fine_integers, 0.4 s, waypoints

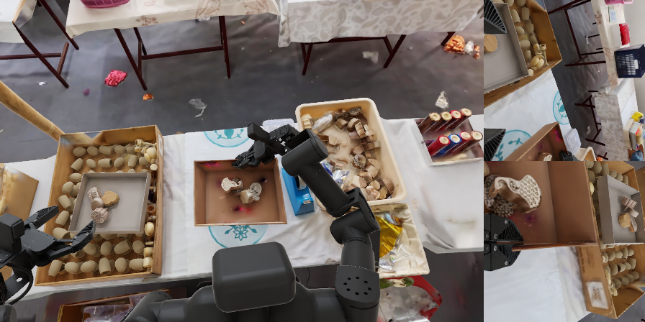R 488 24 206, -7 75 -66, 99 -4 -14, 3. L 267 435 434, 75 -31 -58, -39 -92 -1, 108. Camera 56 3 1185, 41 0 -91, -4 -100 -2
48841,2354,20644,-17710,-16030,-6486,302,26746,43486,43385,25961,-5264,13406,10800

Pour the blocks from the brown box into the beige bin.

53846,-8803,21731,-19990,-13863,-7703,0,26746,43486,43385,25961,-5264,13406,10800
